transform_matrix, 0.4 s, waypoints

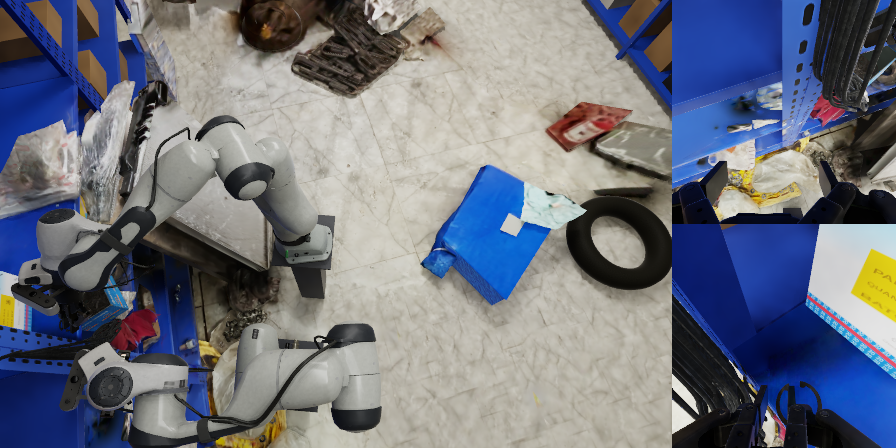R 517 172 373, 21 60 -77, 94 -34 0, 23. L 345 299 380, 45 -1 -89, 0 -100 2, 87. Camera -212 270 1443, 3 -39 -92, -100 -8 0
right matrix: 0.261 0.942 0.212 0.517 0.730 -0.336 0.596 0.172 0.632 -0.001 -0.775 0.373; gripper: 0.023
left matrix: 0.894 0.003 0.447 0.345 0.010 -1.000 -0.014 0.299 0.447 0.017 -0.894 0.380; gripper: 0.087

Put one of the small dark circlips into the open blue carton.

right matrix: 0.263 0.941 0.211 0.521 0.732 -0.337 0.592 0.173 0.628 -0.001 -0.778 0.369; gripper: 0.022
